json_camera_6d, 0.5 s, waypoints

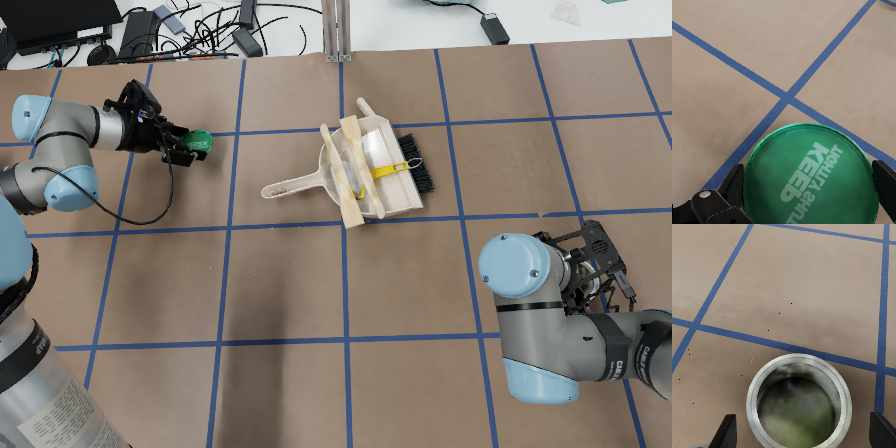R 401 93 744, 63 15 76, 28 87 -40, 88. L -304 -173 943, 60 1 80, 59 67 -46, 84. Camera 824, -5 -41 -91
{"right": {"position": [0.401, 0.093, 0.744], "rotation": [0.724, -0.469, -0.506, 0.282, 0.871, -0.403], "gripper": 0.088}, "left": {"position": [-0.304, -0.173, 0.943], "rotation": [0.538, -0.744, -0.395, 0.588, 0.668, -0.456], "gripper": 0.084}}

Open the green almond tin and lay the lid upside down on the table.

{"right": {"position": [0.401, 0.093, 0.744], "rotation": [0.724, -0.469, -0.506, 0.282, 0.871, -0.403], "gripper": 0.088}, "left": {"position": [-0.319, -0.176, 0.957], "rotation": [0.595, -0.675, -0.436, 0.566, 0.737, -0.369], "gripper": 0.044}}
